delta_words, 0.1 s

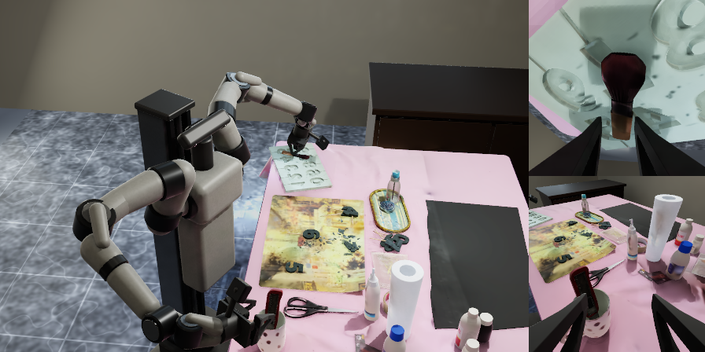R -7 1051 995, 70 27 67, 69 -1 -72, 57. L 114 1249 2000, -20 95 23, -37 15 -92, 29. Base. Camera 1285, 0 56 83, 100 0 0

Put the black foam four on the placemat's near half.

R right 0 tipaway 0 open 1 L right 3 up 20 near 2 tipaway 0 open 28
